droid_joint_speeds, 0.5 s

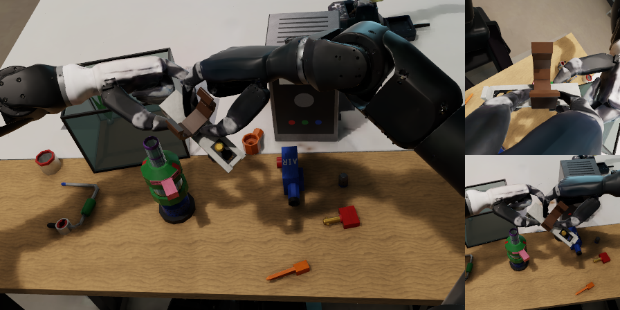R joints -67 -37 44 3 12 -8 39, 414 5 268, -39 64 -66, 51 75 42, 24, tips -19 77 180, -21 127 189, -26 87 129, -44 91 126, -64 96 121. L joints -70 50 -68 -1 -41 -4 -10, 429 28 267, -48 -79 -39, 77 -59 25, 31, tips 10 94 158, 9 156 163, 19 114 109, 37 109 105, 54 114 103. Camera 12 -189 710, 60 23 -76, 19 -97 -14

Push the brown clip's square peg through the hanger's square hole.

[0.13, 0.16, -0.34, 0.00, -0.18, 0.05, 0.29, 0.64, 0.000, 0.000, 0.000, 0.000, 0.000, 0.000, 0.000, 0.000, 0.000, 0.000, 0.000, 0.000, 0.000, 0.000, 0.000, 0.00, 0.00, 0.01, 0.00, 0.00, 0.00, 0.00, 1.00, 0.000, 0.000, 0.000, 0.000, 0.000, 0.000, 0.000, 0.000, 0.000, 0.000, 0.000, 0.000, 0.000, 0.000, 0.000]
